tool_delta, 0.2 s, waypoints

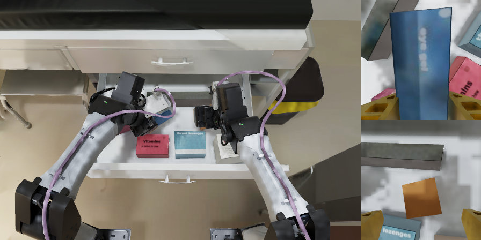R 105 771 326, -19 82 54, 98 13 14, 75. L -94 783 310, 28 92 28, 53 9 -84, 37. Camera 920, 1 93 36, 100 -1 0

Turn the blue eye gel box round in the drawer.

R497497513497491477499 L485498468505491440463
